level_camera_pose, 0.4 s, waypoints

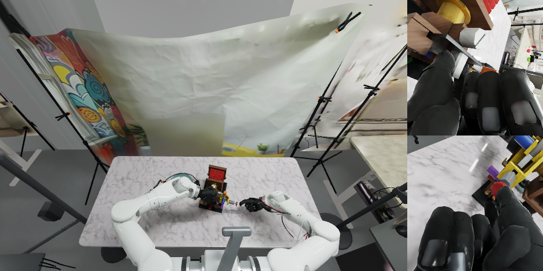R 252 1189 506, -95 -9 30, 10 -99 3, 10, tips 26 -144 203, 33 -146 185, 12 -122 113, 25 -126 115, 25 -115 98. L 56 1093 522, 12 86 49, 97 1 -25, 14, tips -9 155 186, 2 165 190, -9 130 109, -4 127 98, 8 126 85. Camera 1320, 0 73 69, 100 -1 0
R563797376405491530510401503010t500500500i500500500m500500500r500500500l500500500 L514773381512586549597501475014t500500500i500500500m500500500r500500500l500500500

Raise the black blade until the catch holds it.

R563797376405491530510401503009 L514764381512586549597501475000
